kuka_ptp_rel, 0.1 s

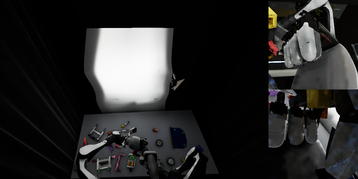R joints -75 -89 55 16 70 63, 279 -10 171, 55 30 78, -49 -64 59, 15, tips 32 94 73, 33 53 78, 25 75 10, 40 75 -2, 55 74 -18. L joints 33 -74 77 71 -85 46, 323 -25 190, -34 -48 -80, -48 -65 59, 16, tips 35 -93 67, 35 -51 70, 16 -73 11, 30 -72 -4, 44 -72 -18. Camera -56 55 1193, 70 -2 -71, -4 -100 -2

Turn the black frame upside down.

R: GRIP(26.4)
L: GRIP(0.0)
